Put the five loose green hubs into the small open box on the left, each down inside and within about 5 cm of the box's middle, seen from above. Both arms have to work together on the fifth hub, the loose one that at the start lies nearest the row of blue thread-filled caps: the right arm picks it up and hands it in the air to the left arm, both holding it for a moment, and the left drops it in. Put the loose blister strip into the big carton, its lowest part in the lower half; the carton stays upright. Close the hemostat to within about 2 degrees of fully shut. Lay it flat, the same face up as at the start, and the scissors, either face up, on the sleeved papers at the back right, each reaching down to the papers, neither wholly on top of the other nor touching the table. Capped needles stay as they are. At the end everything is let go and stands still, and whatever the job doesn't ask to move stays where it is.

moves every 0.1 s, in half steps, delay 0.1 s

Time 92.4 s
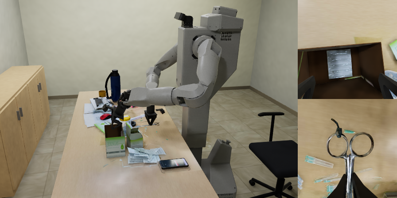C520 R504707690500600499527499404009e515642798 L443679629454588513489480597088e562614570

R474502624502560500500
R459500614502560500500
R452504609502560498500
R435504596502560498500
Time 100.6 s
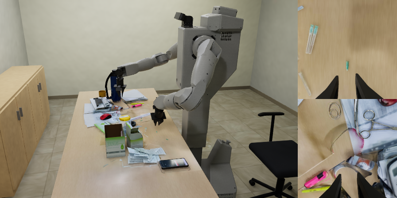C520 R441687783500600499400500503022e531623842 L516711689492592539598500520023e559620575

L498536504e525536515
L504522500
L522518500501500494500
L510504501
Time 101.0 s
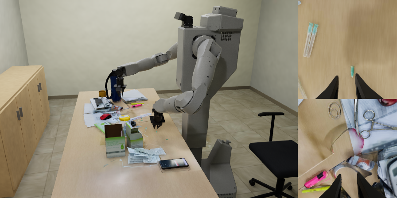C520 R441687783500600499400500503022e531623842 L515716690491592539598501520023e561624577

hold
hold
hold
L500510502
L499518506500502500500
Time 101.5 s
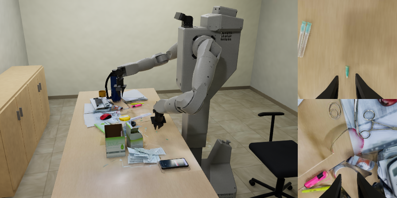C520 R441687783500600499400500503022e531623842 L515716690492592539598500520023e561625577

L499518506
L500516504
L502516500e513518507
L500514498e517518508
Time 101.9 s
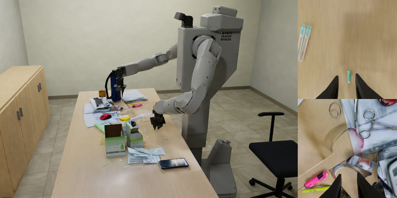C520 R441687783500600499400500503022e531623842 L514718691491591540598501519023e561626578

L508520499
L512522501
L504514500
L502508500
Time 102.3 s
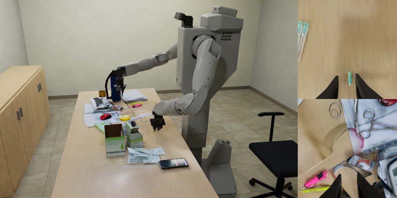C520 R441687783500600499400500503022e531623842 L514721691491591540598501520023e563628579

L504504500
L502504500
L504504500
L504504500
L504502500
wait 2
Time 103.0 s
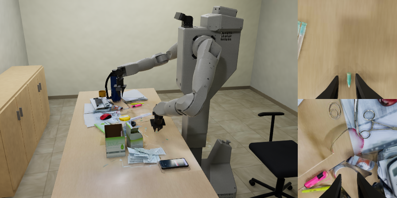C520 R441687783500600499400500503022e531623842 L514721691492591540598501519023e563629579

hold
L500500500500500500495
L500500500500500500495
L500500500500500500492
L500500500500500500492
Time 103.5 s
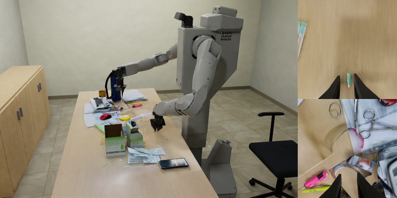C520 R441687783500600499400500503022e531623842 L514721691492591540598501519017e563629579

L500500500500500500493
L500500500500500500495
L500500500500500500495
L500500500500500500495
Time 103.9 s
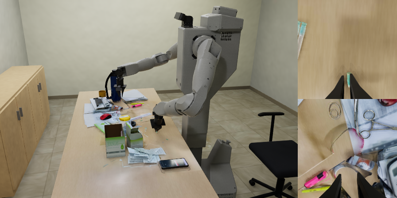C520 R441687783500600499400500503022e531623842 L514721691492591540598501519003e563629579

hold
hold
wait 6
L500500500500500500522
L500500500500500500522
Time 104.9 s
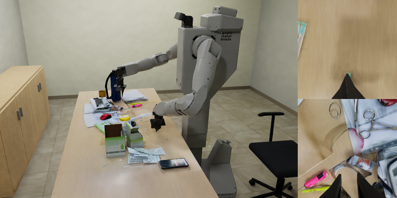C520 R441687783500600499400500503022e531623842 L514721691492591540598501519003e563629579

L500500500500500500515
hold
hold
hold
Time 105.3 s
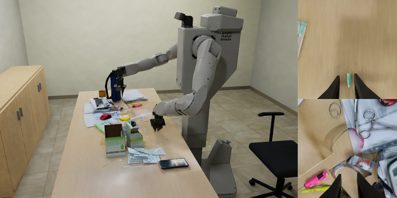C520 R441687783500600499400500503022e531623842 L514721691492591540598501519020e563629579

hold
L500506496
L503510494
L502508496
L502504498
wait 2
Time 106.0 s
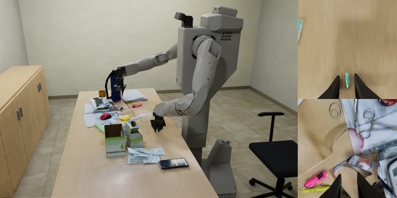C520 R441687783500600499400500503022e531623842 L515722690492591540598500519020e563629579

hold
L498500498500500500495
L498500500500500500495
L498500500500500500492
L498500500500500500493
L498498500500500500494
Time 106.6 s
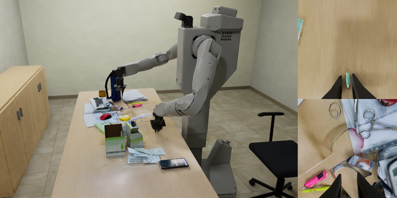C520 R441687783500600499400500503022e531623842 L515722690492591540598500519012e563629579

L498498500500500500495
L500500500500500500495
L500500500500500500495
hold
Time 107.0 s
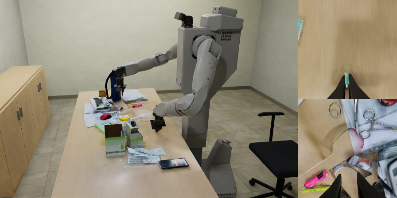C520 R441687783500600499400500503022e531623842 L515722690492591540598500519005e563628579

hold
L500500500500500500506
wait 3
L500482500
L500464500
L499438494498506500500
L490422483496510504500
L476426461491520509500e493452469
L474440445487528513500e494446467
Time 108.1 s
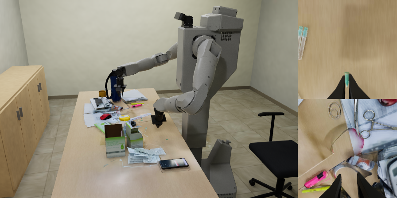C520 R441687783500600499400500503022e531623842 L516709689495592539600501510005e562622575

L474458427482536514500
L465462418480544516500
L455460413478550518500
L448456408476556519500e509450473
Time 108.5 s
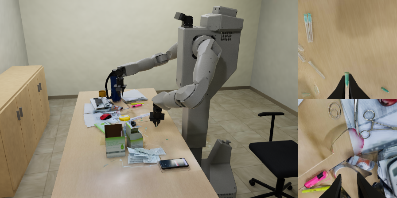C520 R441687783500600499400500503022e531623842 L513705677497595530599507487005e560613570

L442454403476558521500e519460474
L442462403476556521500
L459476411476550514500
L448472424478548514500e515482488
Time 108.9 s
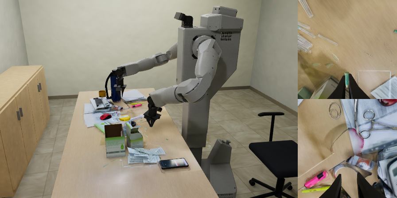C520 R441687783500600499400500503022e531623842 L505698660494599516584513448005e562605566

L431464430480548518500e517492492
L439474429480548516500
L467496430479544508500
L457490437481540512500
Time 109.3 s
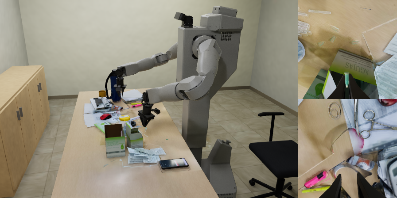C520 R441687783500600499400500503022e531623842 L494693645488599504556510418005e564601564

L443494448485534512500e508502499
L448510456489528511500e506514503
L467542466491518505500
L490566477494512497500
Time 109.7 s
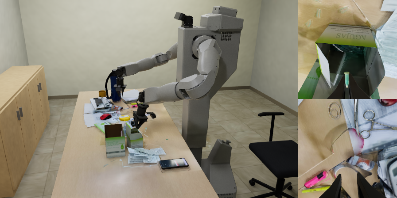C520 R441687783500600499400500503022e531623842 L482691636478598498539507408005e564600563

L487562495498506498500
L482556502
L487544505e494534515
L494536503e501530512
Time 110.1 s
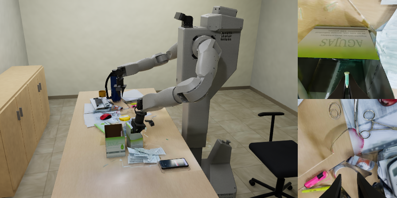C520 R441687783500600499400500503022e531623842 L478703634479598497535505407005e562605566

L504524502500500498514
L508512503500500498510
L500500500500500500506
hold
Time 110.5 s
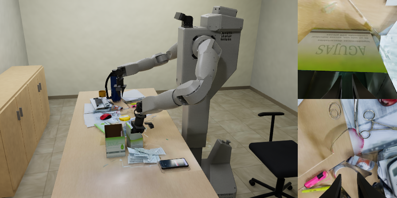C520 R441687783500600499400500503022e531623842 L479706634480598497535505407014e562608567

hold
hold
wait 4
L506484501
L512466503
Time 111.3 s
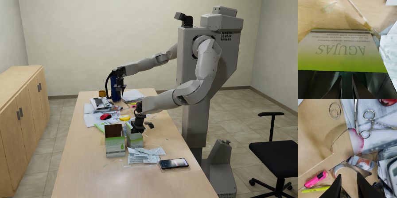C520 R441687783500600499400500503022e531623842 L479706634480598497535505407014e563607567

L517438506
L520424502500502502500
L526430505500508504500
L535446510500514502500
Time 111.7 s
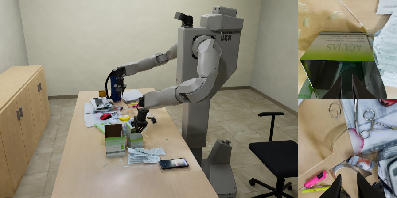C520 R441687783500600499400500503022e531623842 L484694636479598498533505406014e566603564

L554480522500526500500
L565502529498534500500
L582522541498544500509
L595532549498552500509
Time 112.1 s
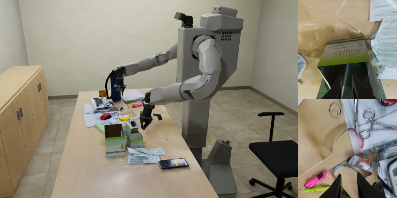C520 R441687783500600499400500503022e531623842 L495692642477597501510503401017e571601562

L605540552498556498507e540522498
L607540552498556498500e540528502
L611542556498560500500e540530504
L624548558496562496500
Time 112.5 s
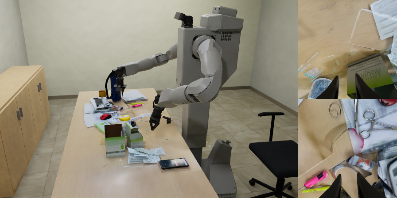C520 R441687783500600499400500503022e531623842 L509698650477597506476501403023e576603562

L615550553499552494500
L586546544498542498500
L547544531500528502500e513536513
L534550524500518500500e514540516
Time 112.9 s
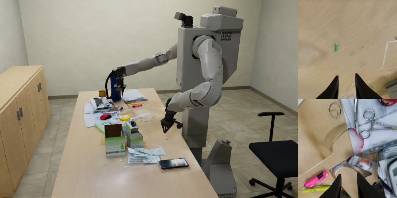C520 R441687783500600499400500503022e531623842 L530707660482598512443499418023e580609563

L525552511500508498500
L524544505501504494500
L508518503
L494504501
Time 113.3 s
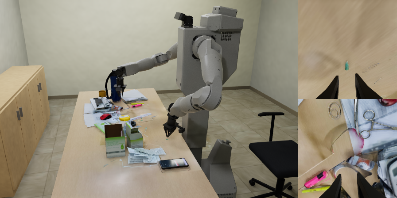C520 R441687783500600499400500503022e531623842 L534716661485598513439501421023e581613565

L496500502
L496498502
L496498502
L496498502
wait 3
L496510504
L493518505
L493520505
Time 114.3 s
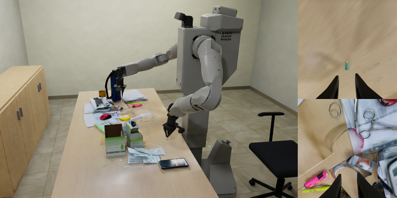C520 R441687783500600499400500503022e531623842 L533717661484598513439501421023e581614565

L498518504
L502516502e509516507
L502516500e513516507
L510520501
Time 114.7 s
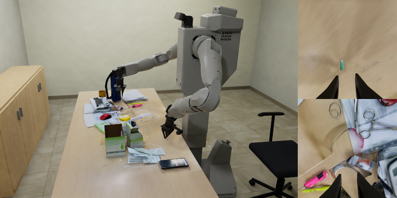C520 R441687783500600499400500503022e531623842 L528719661481597513439498420023e580616567

L520524502
L510518501
L508510501
L508506501
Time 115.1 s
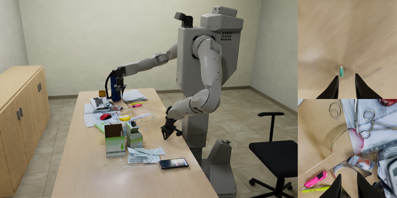C520 R441687783500600499400500503022e531623842 L530722661483598513439499421023e581618567

L510504501
L508504501
L510504501
L510504501
L508502499
L502500500
hold
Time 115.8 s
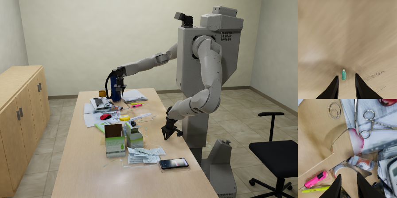C520 R441687783500600499400500503022e531623842 L531722662483598513439500421023e581618567

hold
L500502500
L500504500
L500504500498500500495
L500502500498500500495
L500502500500500500492
L500502500500500500492
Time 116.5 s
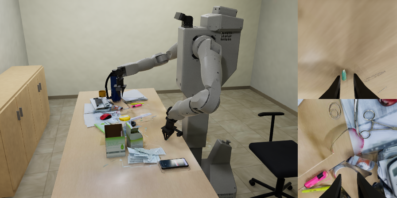C520 R441687783500600499400500503022e531623842 L531722662483598512439500421017e581618568

L500502498500500500493
L502500498500500500495
L502500500500500500495
L500500500500500500495
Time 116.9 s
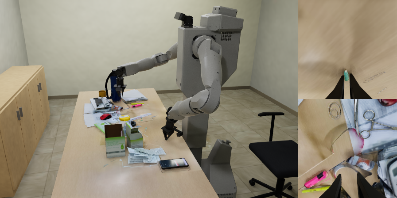C520 R441687783500600499400500503022e531623842 L531723662483598512439499421005e581618568

L500500500500500500495
L500500500500500500495
L500500500500500500495
L500500500500500500506
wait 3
L500482500
L500464500
L492438497500496500500
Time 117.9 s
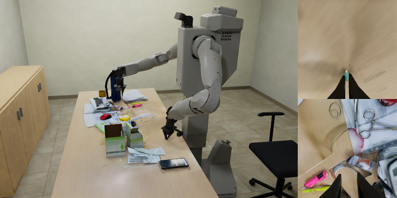C520 R441687783500600499400500503022e531623842 L532721662484598513439500421005e581618567

L481422490500492502500
L458424477502482502500
L445436468502474502500
L422450455500460502500
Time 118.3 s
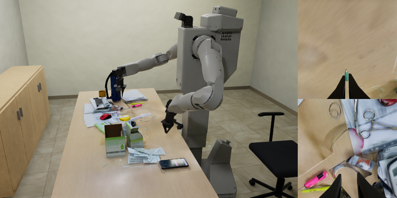C520 R441687783500600499400500503022e531623842 L528707660484598512448502414005e582612564

L409456450500450502500
L399458447502446502500
L398458443502444502500
L399458445502444502500
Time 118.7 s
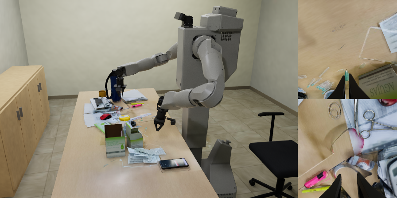C520 R441687783500600499400500503022e531623842 L510699650481598506484503401005e580609563

L399458445502444502500
L407464452502450502500
L414470458502456502500
L427490470502466502500
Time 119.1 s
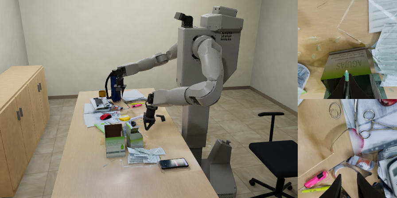C520 R441687783500600499400500503022e531623842 L495693640480598500516504401005e576608563

L432508475502472502500
L446530482502482500500
L459544489502488500500
L470550495
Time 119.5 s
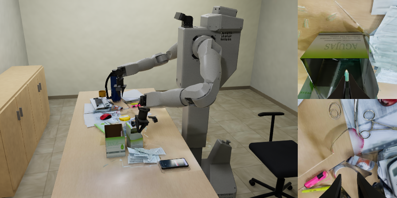C520 R441687783500600499400500503022e531623842 L484696635480598498533504406005e572612566

L478552500
L488544501
L494534501e498526516
L494514501500500500514e501518510
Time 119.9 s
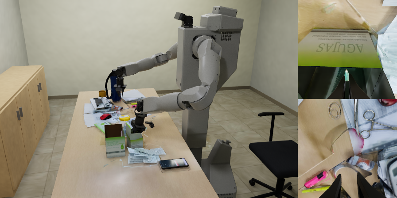C520 R441687783500600499400500503022e531623842 L479705634479598497535505406005e569616569

L498506502500500500510
L500502502500500500506
hold
hold
